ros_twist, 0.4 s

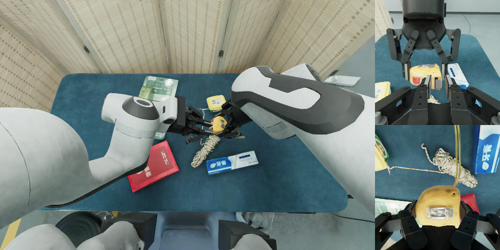R 440 -90 180, -5 50 -86, -100 -8 1, 64. L 409 -43 215, 8 -86 -50, -100 -9 0, 23. Camera 188 3 766, 38 4 -92, 9 -100 -1

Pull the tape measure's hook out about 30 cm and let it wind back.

right_twist: {linear: {x: 0.003, y: 0.000, z: 0.001}, angular: {x: 0.00, y: -0.01, z: 0.00}}
right_gripper: {position: 0.024}
left_twist: {linear: {x: 0.001, y: 0.001, z: 0.000}, angular: {x: 0.00, y: 0.00, z: 0.00}}
left_gripper: {position: 0.023}
